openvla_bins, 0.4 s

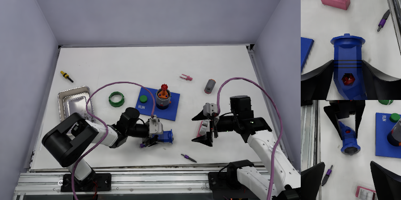R 176 115 860, -93 9 35, 10 -86 49, 86. L 48 160 966, 94 15 32, 1 89 -45, 51. Camera 969, 1 -50 -87

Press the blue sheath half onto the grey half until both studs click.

128 128 128 128 128 128 254 129 128 128 128 128 128 30
